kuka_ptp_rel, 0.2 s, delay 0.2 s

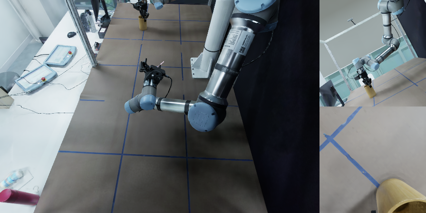R joints 67 -77 86 -78 130 -13, 583 -580 112, 0 0 -100, 69 -72 0, 17. L joints -58 -109 -71 -243 -127 -20, 436 341 344, -2 -100 0, -88 2 -47, 88. Camera 372 1118 1010, 2 -57 -82, -100 -3 1

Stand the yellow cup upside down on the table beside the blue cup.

R: PTP_REL {A1 1.29, A2 -0.68, A3 4.15, A4 -2.86, A5 0.68, A6 -0.94}
R: GRIP(0.0)
L: GRIP(87.5)
